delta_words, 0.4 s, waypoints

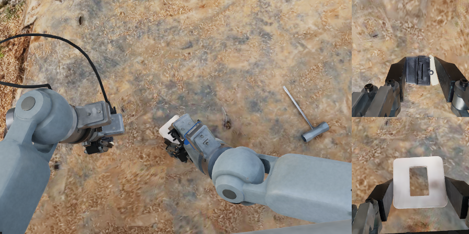R 0 1133 222, -39 81 43, 75 0 67, 59. L -153 1097 200, 25 97 5, 19 0 -98, 34. Camera 1188, 0 98 22, 100 0 0

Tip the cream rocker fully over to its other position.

R left 8 down 22 near 2 tipaway 0 close 40 L right 1 tipaway 0 close 34
